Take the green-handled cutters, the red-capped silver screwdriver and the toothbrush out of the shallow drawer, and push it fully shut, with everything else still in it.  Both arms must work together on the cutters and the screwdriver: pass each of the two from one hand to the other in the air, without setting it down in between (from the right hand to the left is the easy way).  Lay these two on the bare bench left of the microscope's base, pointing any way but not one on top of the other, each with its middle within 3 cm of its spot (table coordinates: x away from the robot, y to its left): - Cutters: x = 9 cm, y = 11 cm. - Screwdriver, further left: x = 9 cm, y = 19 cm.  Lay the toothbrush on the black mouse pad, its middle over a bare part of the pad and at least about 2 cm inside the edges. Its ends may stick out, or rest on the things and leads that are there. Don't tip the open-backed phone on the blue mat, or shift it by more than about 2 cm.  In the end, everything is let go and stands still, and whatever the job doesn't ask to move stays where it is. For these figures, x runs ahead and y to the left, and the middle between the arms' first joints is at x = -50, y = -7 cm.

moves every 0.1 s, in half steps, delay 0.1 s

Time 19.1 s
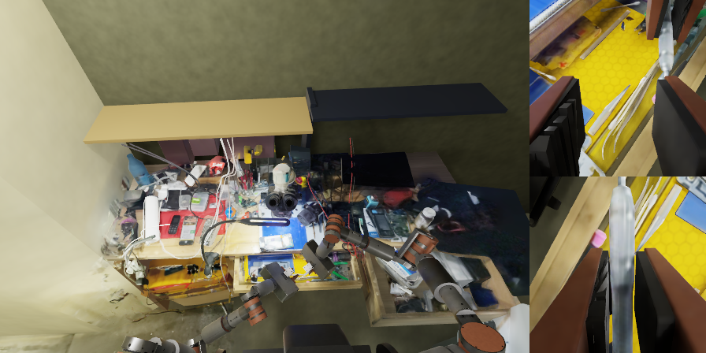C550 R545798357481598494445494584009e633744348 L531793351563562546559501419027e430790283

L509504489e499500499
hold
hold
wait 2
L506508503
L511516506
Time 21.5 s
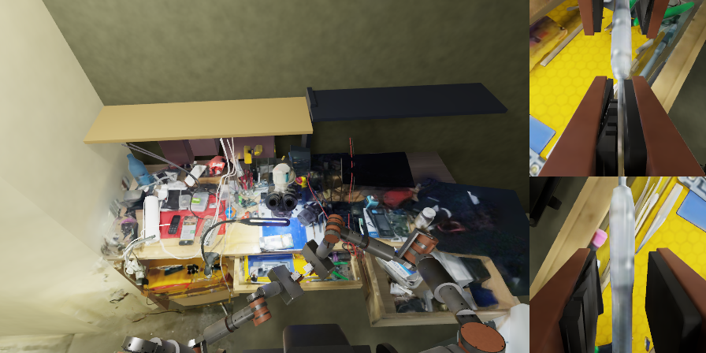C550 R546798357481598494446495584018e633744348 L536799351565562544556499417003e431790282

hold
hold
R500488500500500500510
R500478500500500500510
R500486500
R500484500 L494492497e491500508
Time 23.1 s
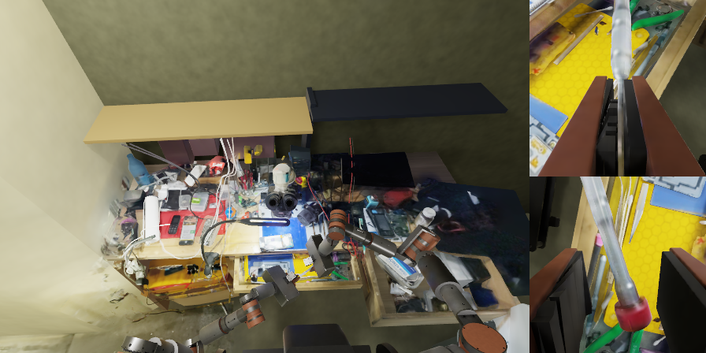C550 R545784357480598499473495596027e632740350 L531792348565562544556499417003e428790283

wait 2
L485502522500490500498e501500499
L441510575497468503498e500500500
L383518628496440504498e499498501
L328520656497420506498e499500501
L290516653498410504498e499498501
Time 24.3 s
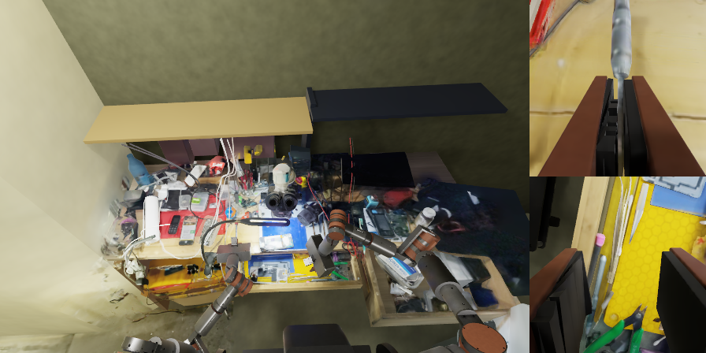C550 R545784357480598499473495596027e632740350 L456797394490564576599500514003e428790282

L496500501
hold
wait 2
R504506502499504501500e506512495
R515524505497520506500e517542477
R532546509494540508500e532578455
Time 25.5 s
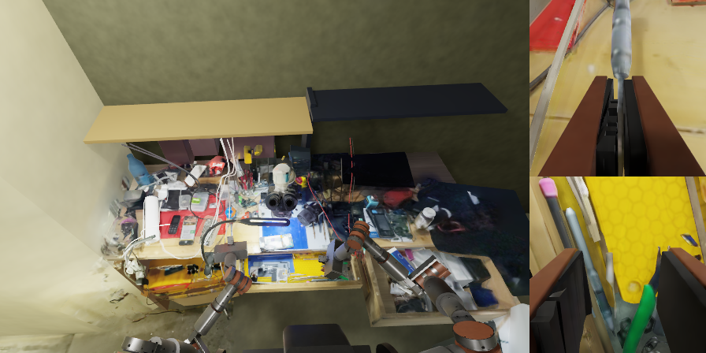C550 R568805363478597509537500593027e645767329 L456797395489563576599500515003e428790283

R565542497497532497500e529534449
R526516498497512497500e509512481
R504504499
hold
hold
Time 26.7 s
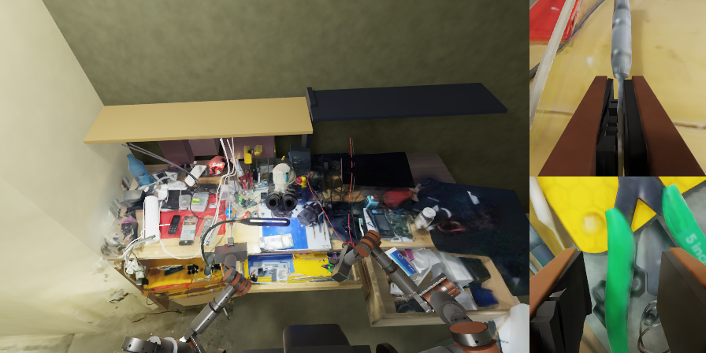C550 R577817365482598511550500587027e650775317 L456800394489563576599500515003e422790284

R500524500 L500512500
R500518497 L500512500e477498510
R500516500 L500510500e472498514
R500516500 L499506501
R501508499500502500472 L500506500
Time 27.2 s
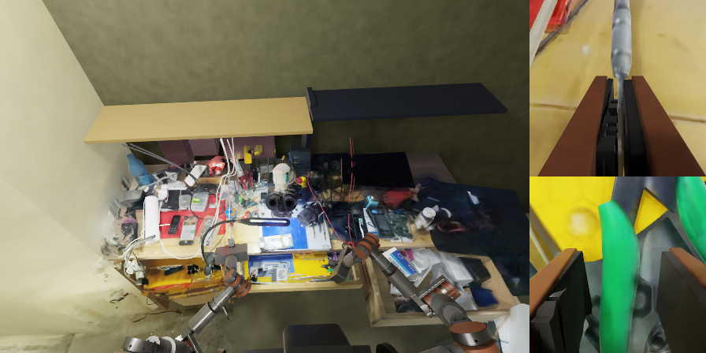C550 R577821365482598511550500587027e650776316 L456803394489563576599500515003e419790285

R501502499500500500472 L500508500
R500500500500500500484 L500506500
R500500500500500500484 L500506500
R499488499500500500484 L500506500e485498508
R499476499 L499506499e483498508
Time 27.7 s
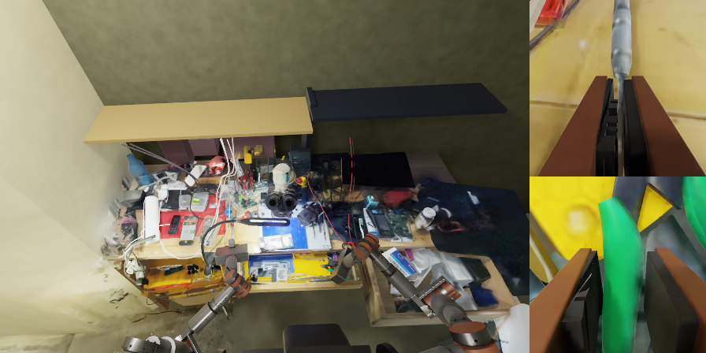C550 R577822364482598511550500586017e650776315 L456804395489563576599499515003e418790285

R499474501
R499474501
R492476497500492500490 L500500500500500500514
R486478494500484500490 L501500501500500500513
R485480492501480501490
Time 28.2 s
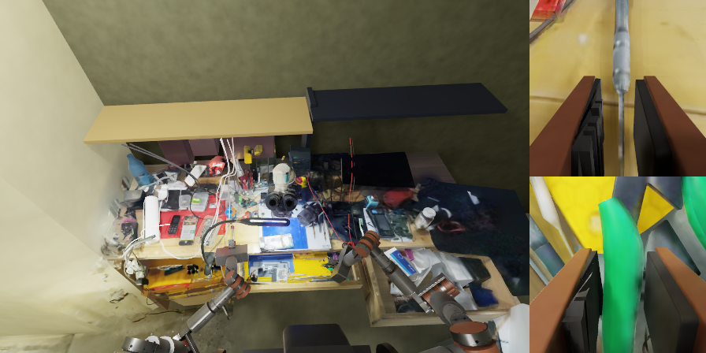C550 R575815363481598509545500589017e649774319 L456805394489563577599500515015e416790286

R483482491501478501490
R483482491501480499490
R482482492500480500490
R481482491500480500490 L500496497
R483482491500480500490 L500490494
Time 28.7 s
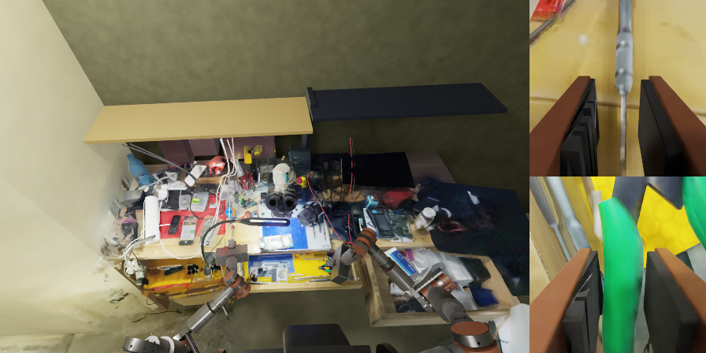C550 R571811361480598506528500596017e647772322 L456805394489563576599500515015e416790286

R481480491500480500490 L500490492
R483482491500482500490 L502490493e493498504
R490490495501488501490 L502494496e493498507
R490490495500488500490 L500490492
R485484489500482500490 L502484487
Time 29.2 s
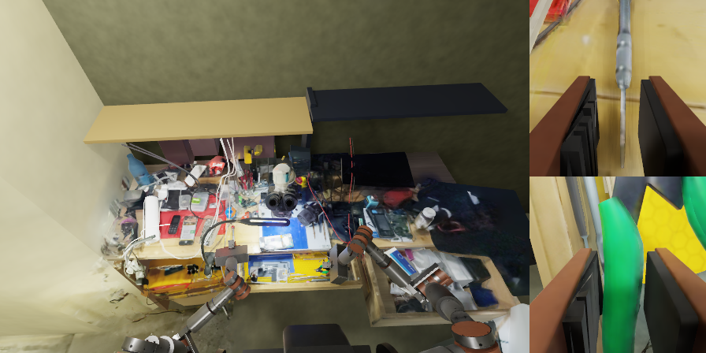C550 R567807358479598502511500599017e644769326 L456802392489563576599500515015e416790287

R481480491501480501490 L503480486500500500504
R482482492500480500490 L503480486
R482482492500480500490 L505478487500500500511
R482482489500480500490 L505478487500500500510
R483482491500478500490 L505478487500502500511
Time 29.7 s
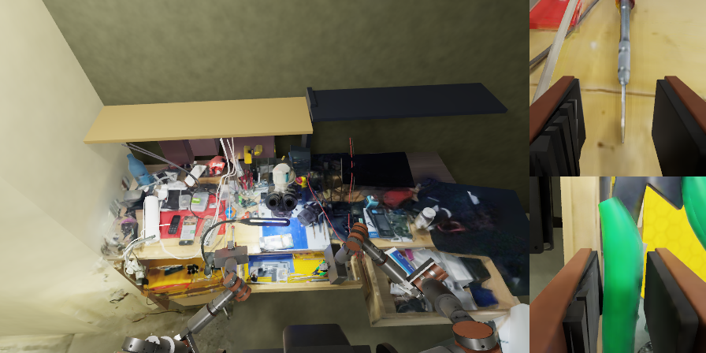C550 R563802355479598499493500600017e641767330 L457797389488564576599500515028e417790286

R482482492500478500490 L505478487500502500509
R490490495500490500490 L503488494
R496496498 Le493498507
Le493498507
hold
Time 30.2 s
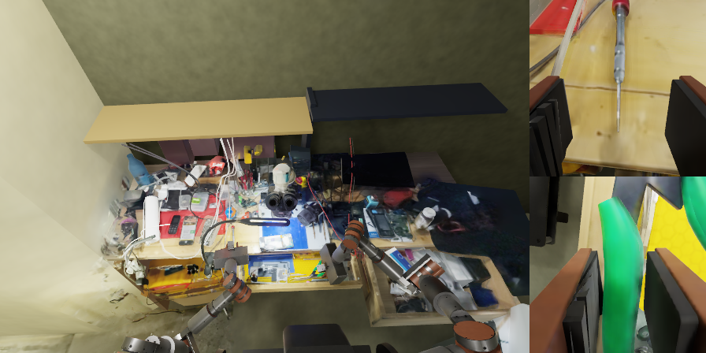C550 R560799354479598496482500598017e638765332 L457793387489563577599500514038e418790287

hold
hold
L523502498499508499500e504500502
L581508494496528501500e511498509
L651514482493554501500e520494519
L706514462493574501500e529492525
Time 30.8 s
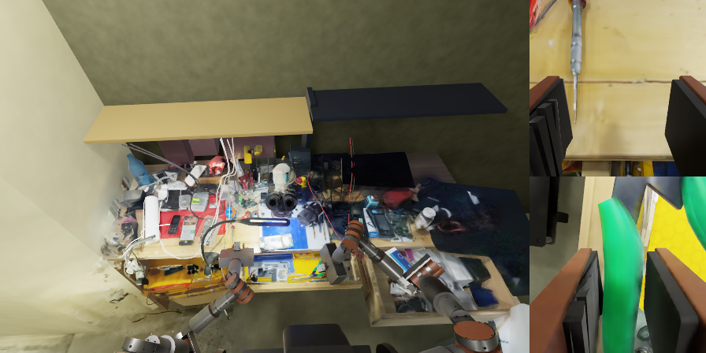C550 R560799354479598496482500598017e638765332 L470795386501565576600501498038e420789289

L730510432496584501500e534488529
L733502402499588499500e535486530
L711498384500584497500e534486529
L673494384502572496500e531486526
L625492400503556494500e523488520
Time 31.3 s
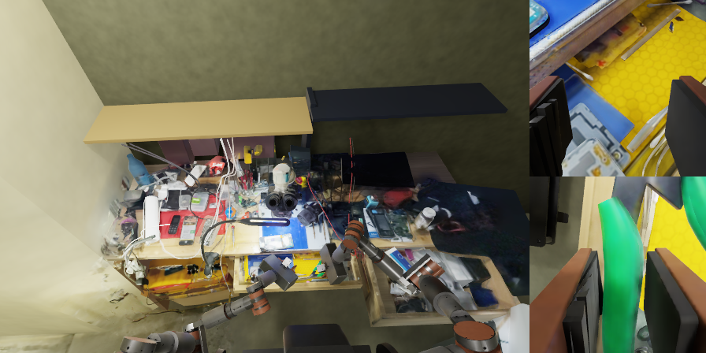C550 R560799354479598496482500598017e638765332 L530796362555567551568499427038e428786296

L570494437503532497500e514494512
L522498477500510500500e507498505
L504498496
hold
hold
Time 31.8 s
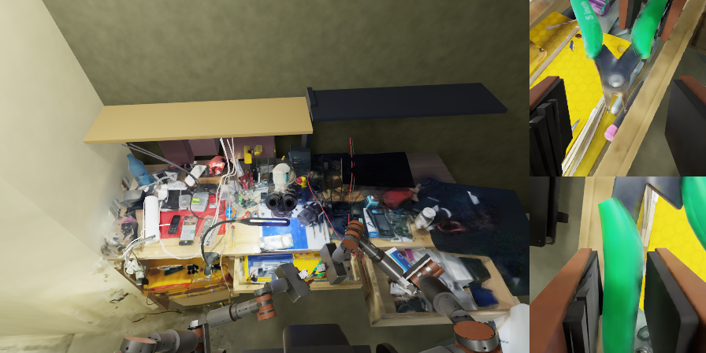C550 R560799354479598496482500598017e638765332 L544795350566564539551499414038e432785298

hold
L507508505
L514514509
L515514511
L515514511e522504480
L512512508e522506477
L510510505
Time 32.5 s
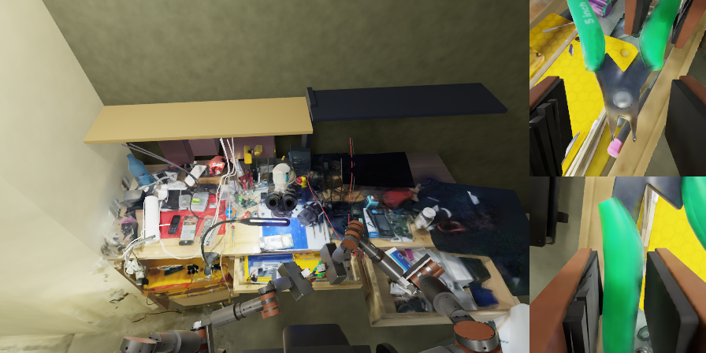C550 R560799354479598496482500598017e638765332 L547798353566565539551500414038e434785297

L508508506
L508508506
L504504502500500500462
L500500500500500500462
L500500500500500500474
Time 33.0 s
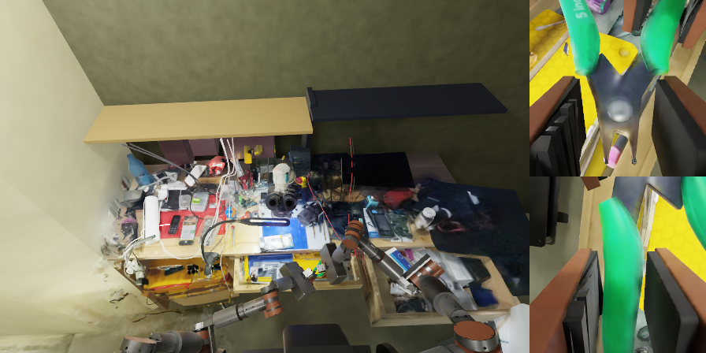C550 R560799354479598496482500598017e638765332 L549800354565565539552499414026e436785296

L500500500500500500475
L500500500500500500475
R500500500500500500514
R501500501500500500509
hold
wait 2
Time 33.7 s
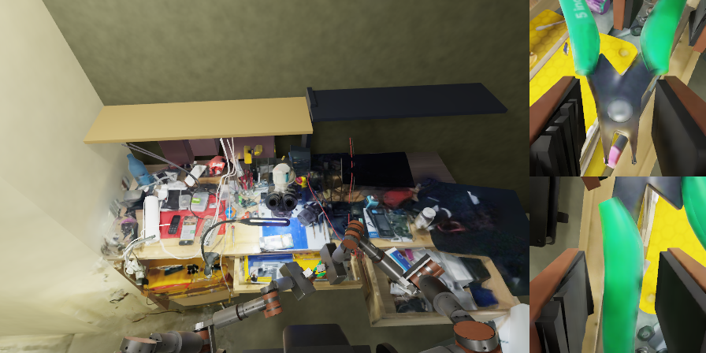C550 R560799354479598496482500598026e638765332 L549800354565565539552499414026e436785296

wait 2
R500490500
R500480500
R500486500
R500484500 L496494496
R500476500 L490486492e502504487
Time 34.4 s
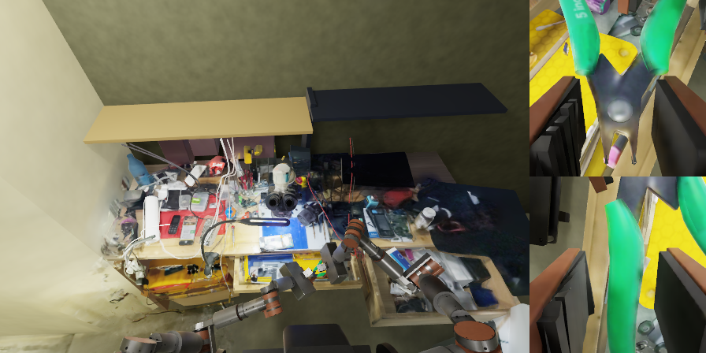C550 R560797354479598496482500598025e638764333 L549800354566565539552499414026e436785296

R499474501 L488484492e501506486
R499474501 L488486490
R499474501 L486484491
R499474501 L488484492
R499474501 L488484492
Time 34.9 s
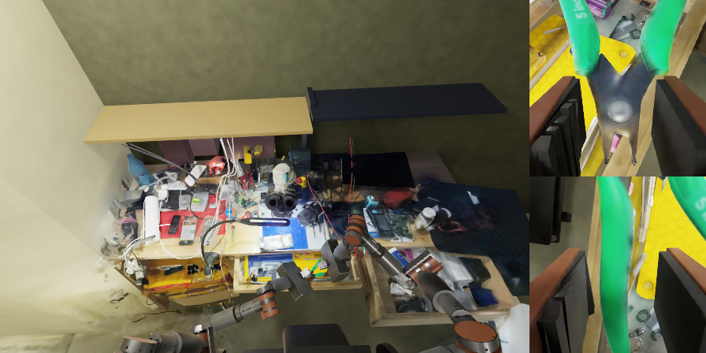C550 R560789353479598496482500598025e636761336 L545795352566564539552499414026e436786294

R499474501 L489484491
R500484500 L493492495
R500496500
hold
hold
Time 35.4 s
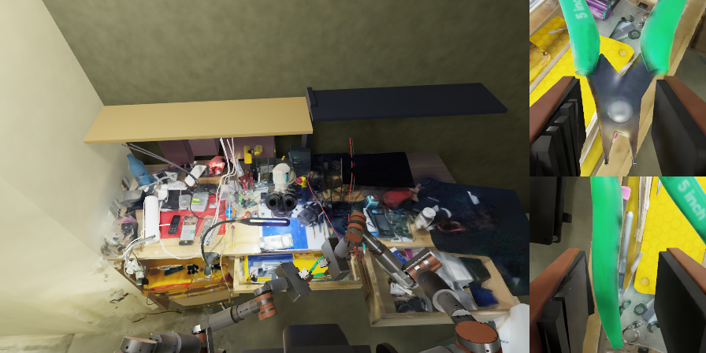C550 R560785354479598496482500598025e635759338 L544793351566564539552499414026e434786294

hold
L475502529500488500490e496502498
L406504599497458503490e486504494
L318506665496424504490e479508489
L248506681497400503490e474510483
L217506646497396503490e473510482
L243500595499412501490e477508483
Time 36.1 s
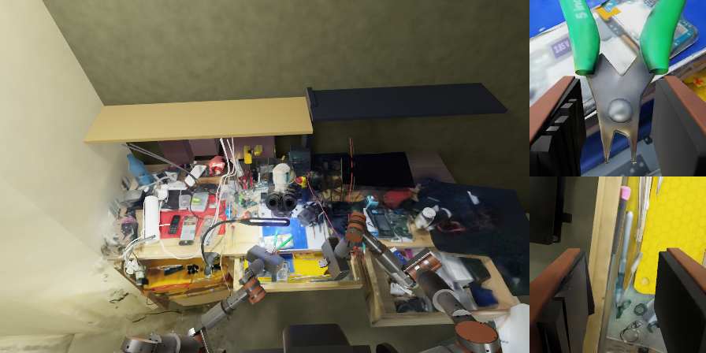C550 R560785354479598496482500598025e635759338 L499794384529567568592499462026e430787291

L332498547501444501490e485504489
L437500514501480501490e493502495
L490502501
hold
hold
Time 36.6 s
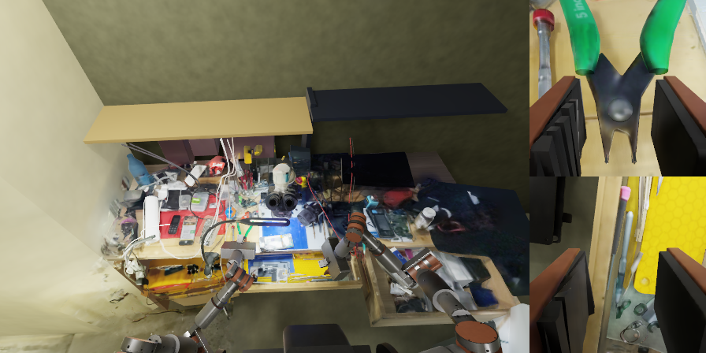C550 R560785354479598496482500598025e634760337 L469795394503568574600500496026e427788289

hold
R497510497503502497500e497502497
R495536486506506489500e492512491
R494564470511510482500e485522481
R492580459519512480500e482530471
R490584450525512480500e479534465
R486578446528512486500e476534462
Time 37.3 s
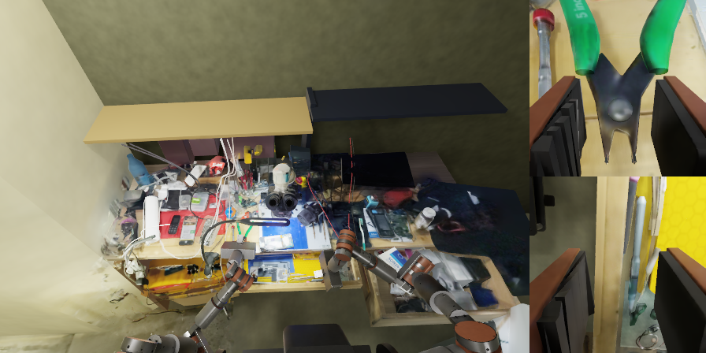C550 R559800348493599510491489599025e631764333 L469795394503568574600500496026e427788289

R481562447529508493500e479532462
R481544450527504497500e482526468
R482528460521502502500e486520475
R487514474513500502500e491512484
R496506487e495504494
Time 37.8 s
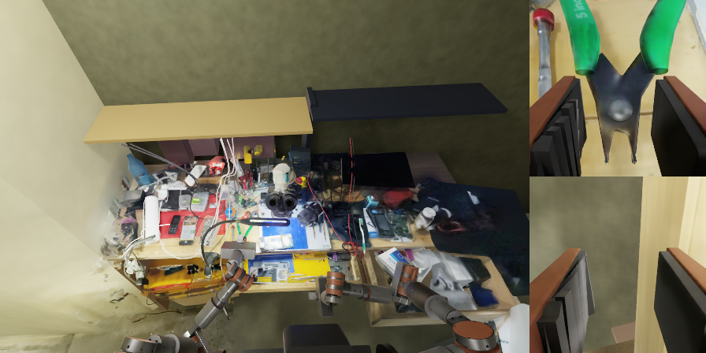C550 R554813335498594534497466594025e627771325 L469795394503568574600500496026e427788289

hold
hold
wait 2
R498510507 L501510501
R499520514 L500520500
R502522514 L499524499e470502506
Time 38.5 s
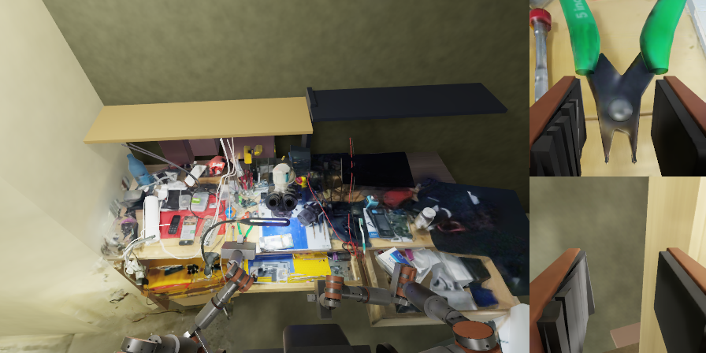C550 R553815336497594535498465594025e627772324 L469796394504567574600500495026e426789289

R501524513 L500524500e466500510
R502520517 L500524500
R503514521 L500522500
R500506524 L499520499
R500502527 L499516499e480500505
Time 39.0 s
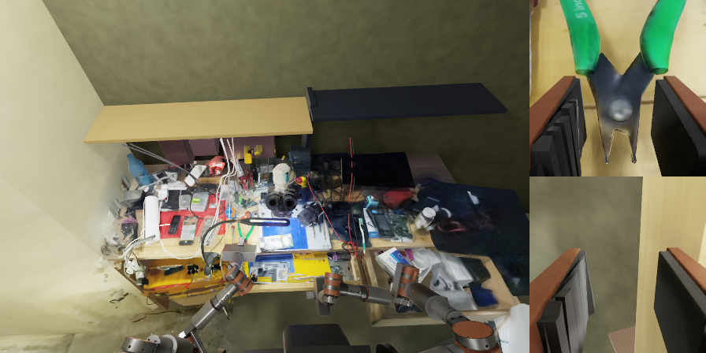C550 R553820340498594534497466594025e629771325 L469802394504567574600500495026e421789289

R499500528e503486519 L500514500e478498509
R500500530e503484519 L499512501
R500498530 L500506500500500500514
R501500528 L500502500500500500513
R500500527 L500500500500500500506
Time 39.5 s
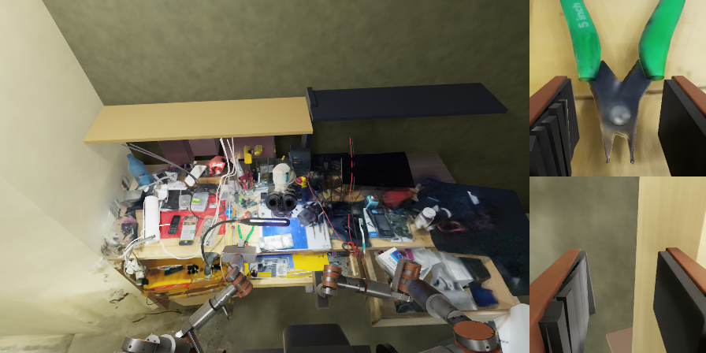C550 R553820348498594534497466594025e629769328 L469805394503567574600500496040e418789289

R500498530
R500500530 L499492493
R500500527 L499482487e491498505
R500500527 L501478486e490498507
R500500530 L499480484
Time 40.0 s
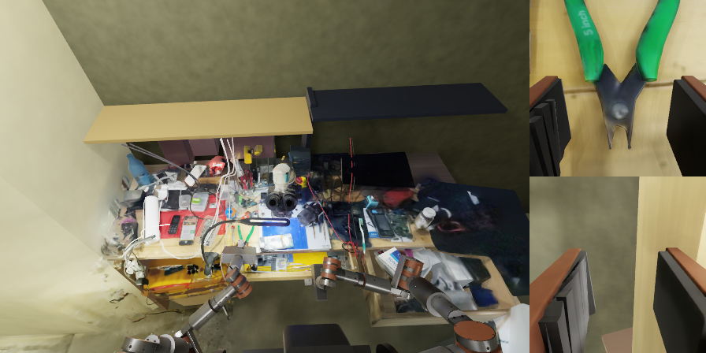C550 R552820354498594534497466594025e630767330 L469803392503568574600500496039e418789289

R500500530 L501480486
R500500527 L502478487
R500500527 L502478487
R499498528 L505478487
R500498530 L505478487
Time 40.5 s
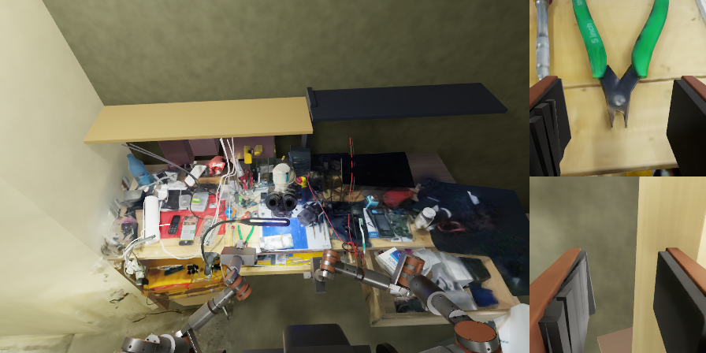C550 R552820362498594534497466594025e630765332 L469796388503568574600500496039e418789290

R500500527 L505478487e498496510
R501500516 L505486493e492496512
R501500516 L500496500
R499500520
R501498518
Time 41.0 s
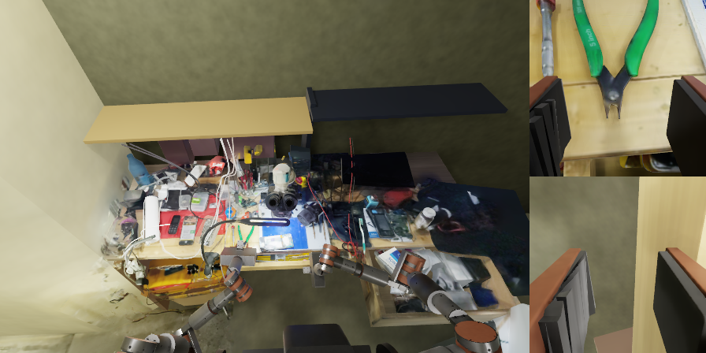C550 R552820368498594534497466594025e629764333 L469793386503567574600500495039e419788291

R501500516
R499500517
R499498517
R501500513
R499500511
